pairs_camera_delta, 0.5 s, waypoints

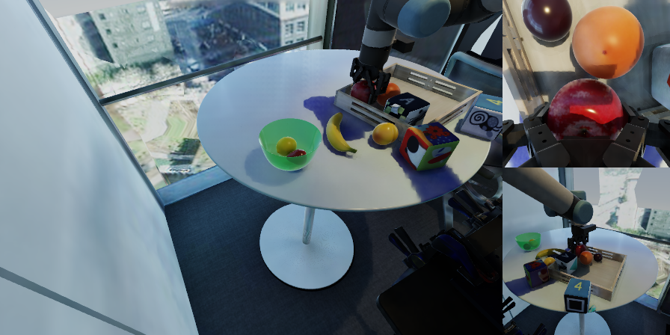R 351 -226 752, 10 69 72, 30 67 -68, 72. Camera 463, -9 -69 -72

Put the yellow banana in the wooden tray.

position x=+0 y=+0 z=-1 rotation rx=-0.5 ry=+0.2 rz=+0.0 grip=+13
